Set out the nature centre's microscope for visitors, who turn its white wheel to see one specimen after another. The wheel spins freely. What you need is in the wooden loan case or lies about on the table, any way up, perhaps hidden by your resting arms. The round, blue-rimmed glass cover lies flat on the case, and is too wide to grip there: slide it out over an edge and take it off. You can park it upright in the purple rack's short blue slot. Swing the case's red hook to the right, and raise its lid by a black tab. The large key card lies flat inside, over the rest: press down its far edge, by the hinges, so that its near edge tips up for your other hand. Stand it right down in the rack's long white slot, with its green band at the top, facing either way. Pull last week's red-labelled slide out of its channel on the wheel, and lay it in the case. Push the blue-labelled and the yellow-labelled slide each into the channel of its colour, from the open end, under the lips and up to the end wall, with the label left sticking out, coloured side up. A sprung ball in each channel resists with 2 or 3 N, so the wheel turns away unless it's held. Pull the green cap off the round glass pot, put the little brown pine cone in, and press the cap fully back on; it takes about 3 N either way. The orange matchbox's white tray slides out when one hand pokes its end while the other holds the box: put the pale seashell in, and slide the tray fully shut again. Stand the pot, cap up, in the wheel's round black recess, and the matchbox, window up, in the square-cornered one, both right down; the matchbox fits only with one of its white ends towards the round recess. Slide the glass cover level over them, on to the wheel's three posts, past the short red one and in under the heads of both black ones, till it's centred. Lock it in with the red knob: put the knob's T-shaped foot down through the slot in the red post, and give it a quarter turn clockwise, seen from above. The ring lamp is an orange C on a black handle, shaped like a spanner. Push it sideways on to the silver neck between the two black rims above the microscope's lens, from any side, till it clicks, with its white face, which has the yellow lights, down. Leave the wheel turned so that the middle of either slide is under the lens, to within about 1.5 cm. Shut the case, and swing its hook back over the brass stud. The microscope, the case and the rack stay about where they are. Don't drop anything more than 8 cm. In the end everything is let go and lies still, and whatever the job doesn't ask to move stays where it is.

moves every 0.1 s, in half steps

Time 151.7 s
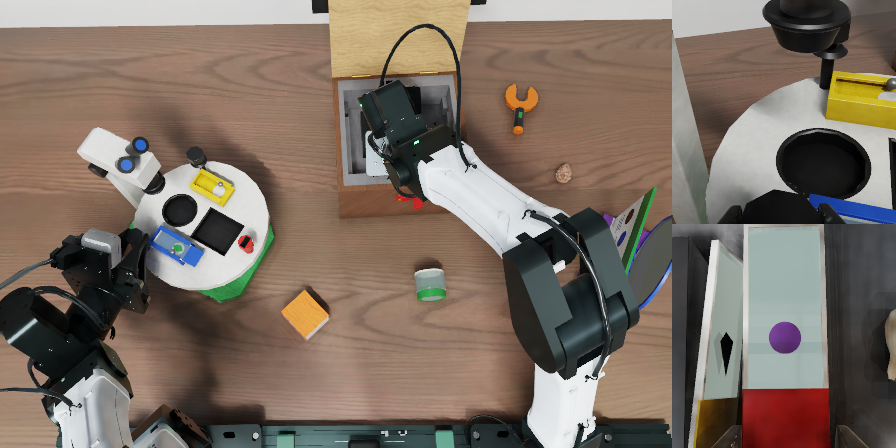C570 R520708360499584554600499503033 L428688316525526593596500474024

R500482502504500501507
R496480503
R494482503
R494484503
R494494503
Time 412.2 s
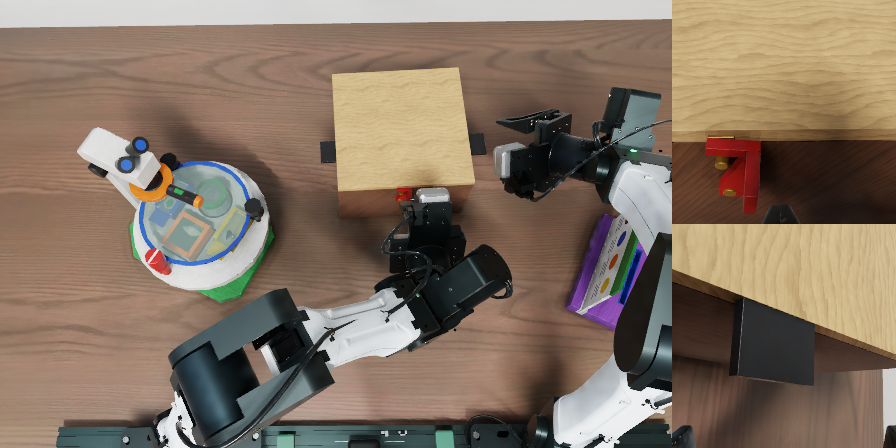C570 R559697357434555552492427567060 L527699331495540591600500506000

L498506498
L498506498
L495516507496500503500
L491526516495498505500
L492526524495498505500
L495526529495500505500
L478528524495500507500
L464528512493500507500
L464530504493502509500
L470522503493500507500
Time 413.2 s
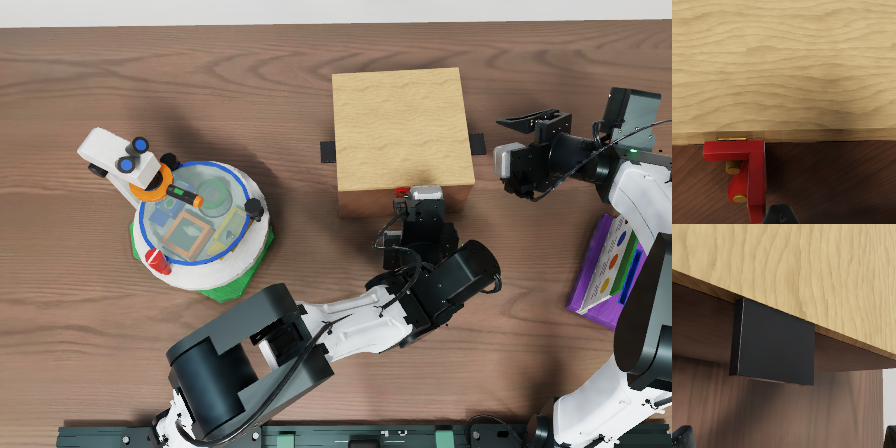C570 R559697357434555552492427567060 L525701332496541591600500504000

L471512509495496507500
L473508511497494507500
L484502513499494504500
L493496515500496502500
L504490510
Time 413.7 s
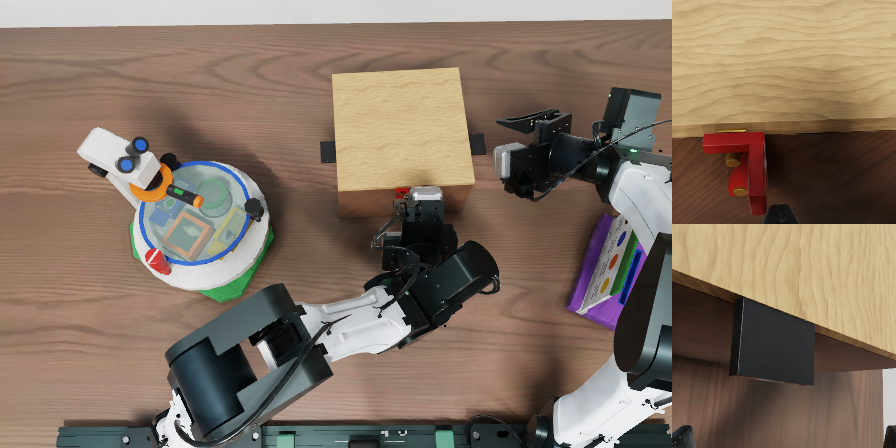C570 R559697357434555552492427567060 L525702332497542590600501503000

L513486504502496502500
L515482493504496499500
L512480488506494497500
L511482484503496495500
L510478490505496493500
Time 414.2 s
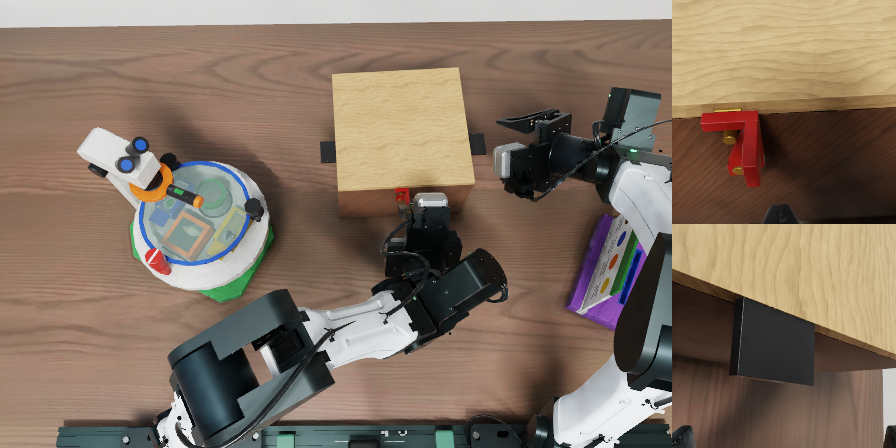C570 R559697357434555552492427567060 L526702329495543590600504503000

L508476499505496493500
L507476503505496493500
L507478505503496495500
L507480505503496495500
L509478507505498493500
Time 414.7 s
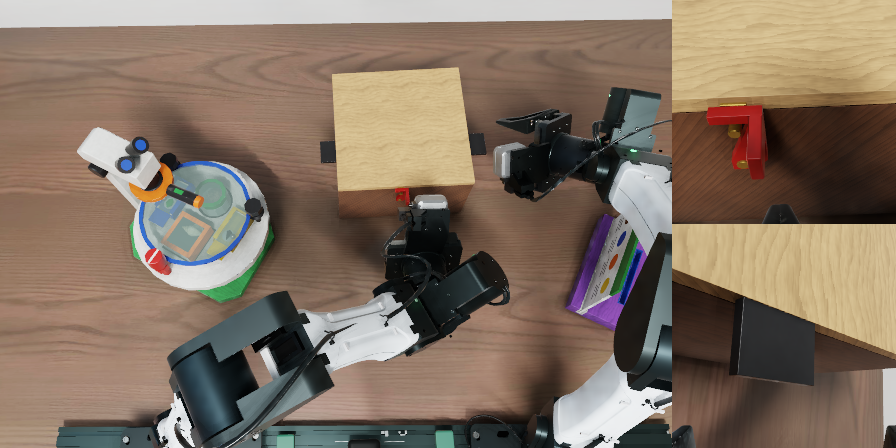C570 R559697357434555552492427567060 L526701329494542590600504505000

L509478507505498493500
L507482505503498495500
L507486503
L502492502
hold
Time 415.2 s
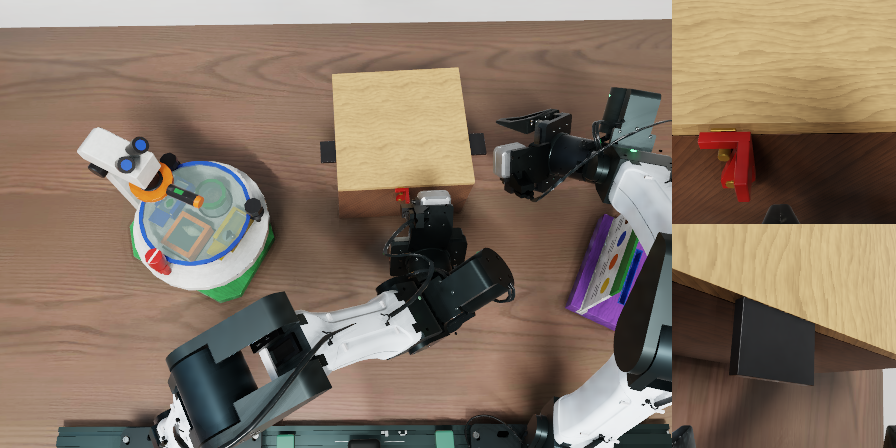C570 R559697357434555552492427567060 L527699329495541591600500506000

hold
hold
R503492495502500502500 L504492497500500498514
R509482492 L508482497501500496508
R521460482510500500500 L510468488501500496522
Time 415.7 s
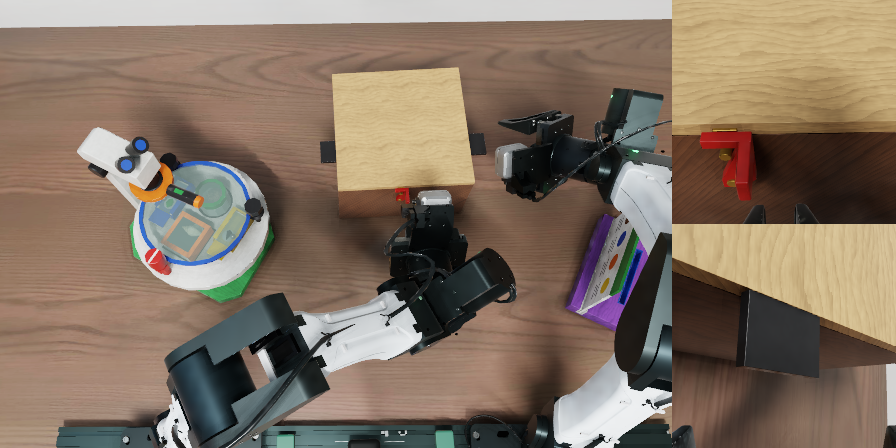C570 R560697357435555552493427568060 L527698329494541591600501506010

R530434475518498501500 L506458479501500496515
R528420473522496500500 L505454473503500495528
R521426470523494502500 L505454473503500495520
R508448476516494501500 L504462477501498496522
R503462481513494502500 L503468481501498496513
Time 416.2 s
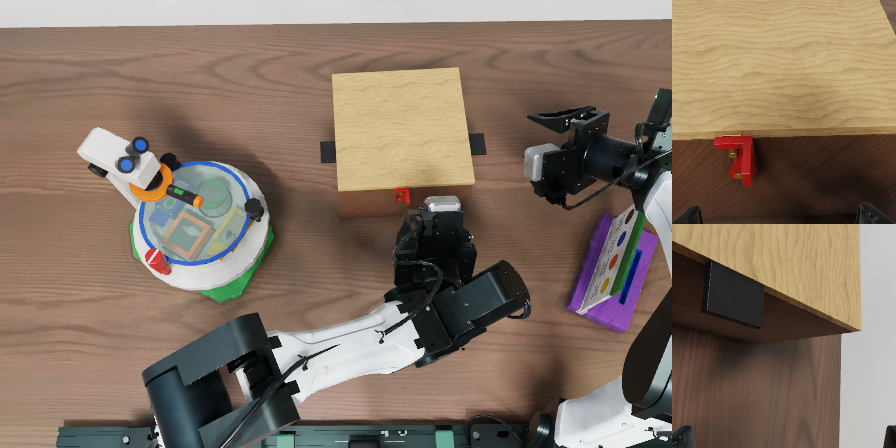C570 R567686353436550558493421561060 L528689323495541591600501505053

R495478485509494503500 L498482486502498498510
R494484489507496503500 L494496489500498500505
R494488489505496503500 L493504495
R492488491 L497506496
R492490491 L498506498
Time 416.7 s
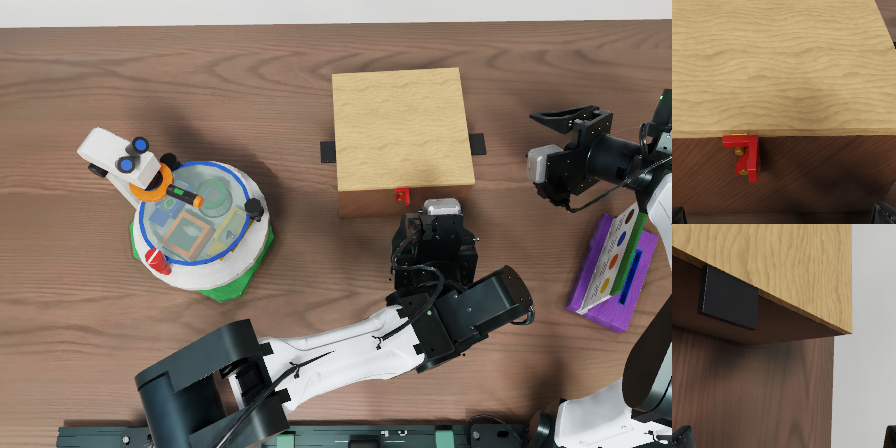C570 R567684352435549558492420560060 L528687322495541591600500505060

R492490491 L498504498
R494492491 L498504500
R495498493 L498504500
R497506492 L498504498
R499508496 L498504500
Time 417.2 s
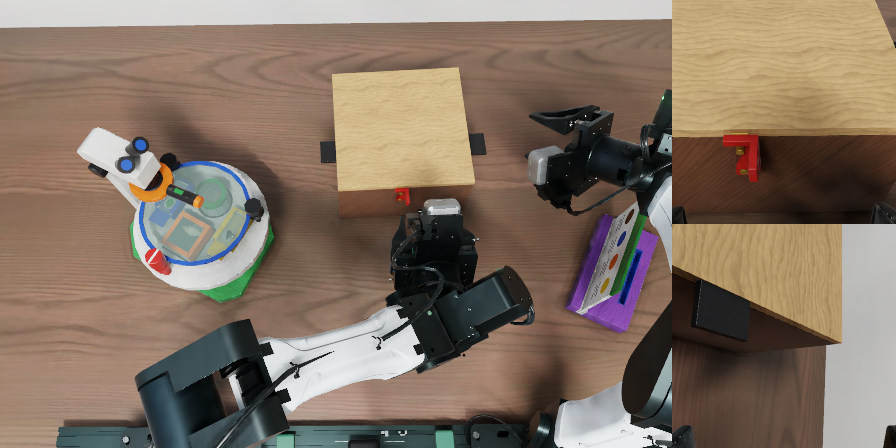C570 R566683351434548558493419558060 L528687321495541591600500506060

R500506498 L498504500
L498504500
L498504500
L498504500
L500504498
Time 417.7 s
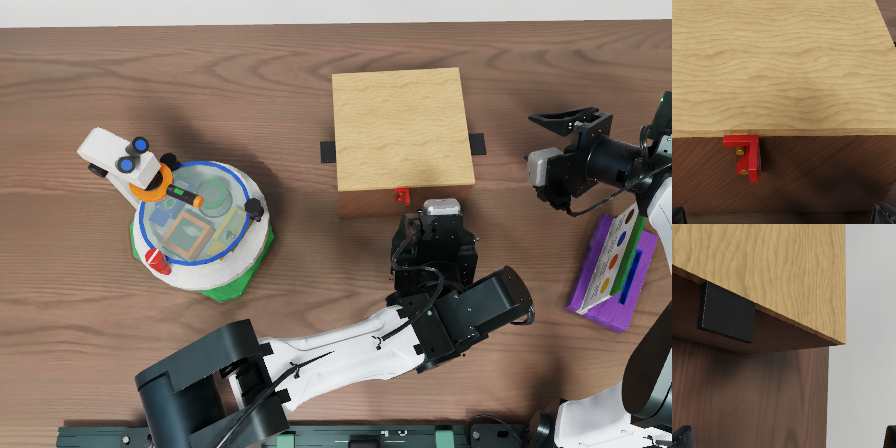C570 R566683351434548558493419558060 L528687321495541591600500506060

L498504500
L500504500
L500504498
L500504498
L500504500
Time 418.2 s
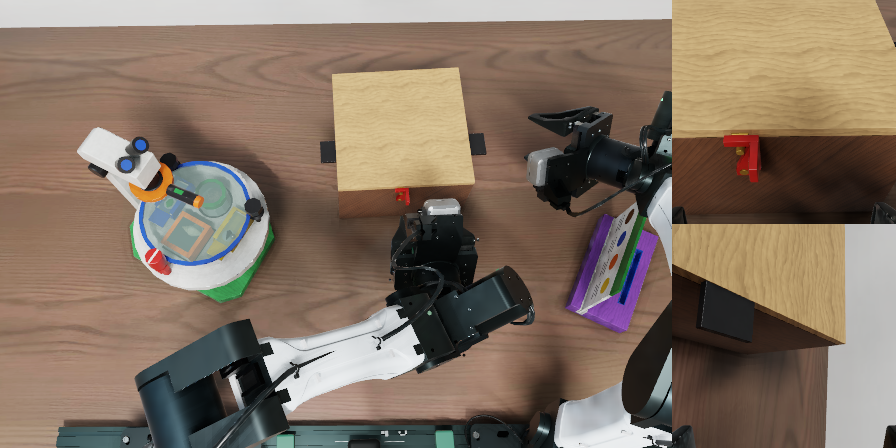C570 R566683351434548558493419558060 L527687321495541591600500506060

L500504500
L500504500
L500504500
L500504500
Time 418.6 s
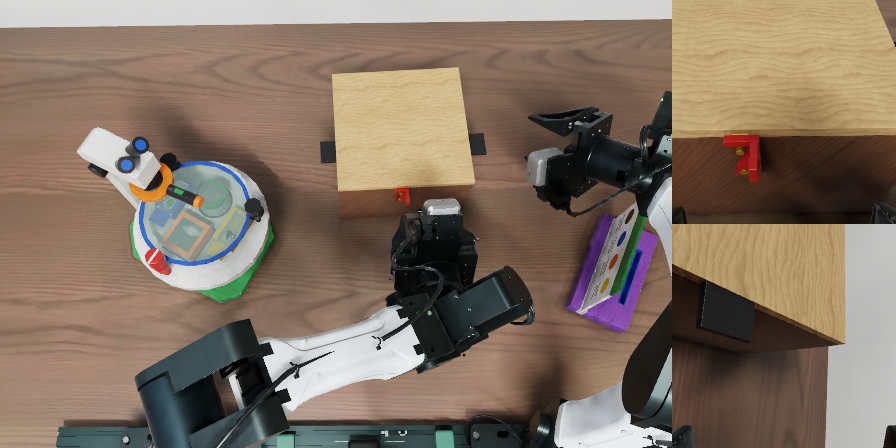C570 R566683351434548558493419558060 L527687321495541591600500506060

L500504500
done
